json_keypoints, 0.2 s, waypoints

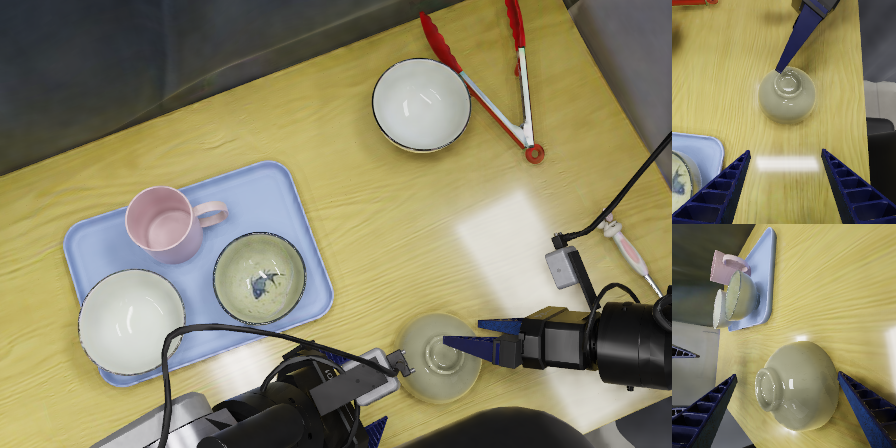R 214 -197 59, 51 70 -49, 6 -60 -80, 103. L 195 -52 131, 6 -61 -79, -100 -9 0, 71. Camera 167 -5 1014, 23 -10 -97, -38 -93 0
{"right": {"points": [153.0, -281.2, 118.2, 210.8, -159.8, 108.2, 218.1, -233.5, 10.2]}, "left": {"points": [188.6, 21.8, 225.6, 150.0, -55.9, 131.0, 240.9, -47.4, 131.0]}}

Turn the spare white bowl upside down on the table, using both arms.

{"right": {"points": [153.4, -291.2, 116.0, 211.4, -170.0, 104.0, 218.0, -245.5, 6.8]}, "left": {"points": [188.7, 21.8, 225.8, 149.5, -55.8, 131.1, 241.1, -47.4, 131.0]}}
